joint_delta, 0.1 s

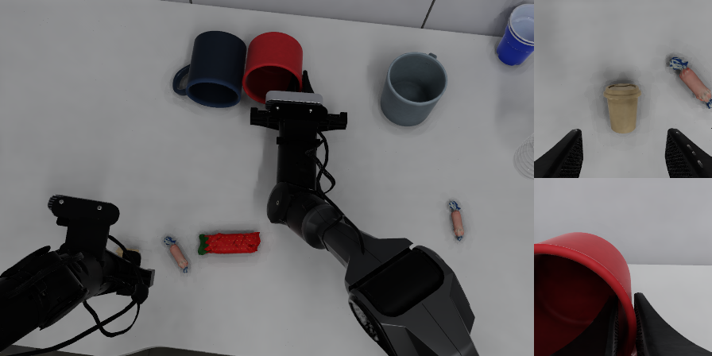R joints 36 153 -97 48 -51 -29, 551 -2 55, 98 8 -15, 8 -100 -1, 9. L joints -31 80 -30 17 30 -43, 225 217 87, 28 -1 -96, -1 -100 1, 52. Camera 105 -9 874, 32 4 -95, 13 -99 0

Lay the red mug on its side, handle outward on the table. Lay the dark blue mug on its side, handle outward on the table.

R502505498498487501491 L498501504504504496499
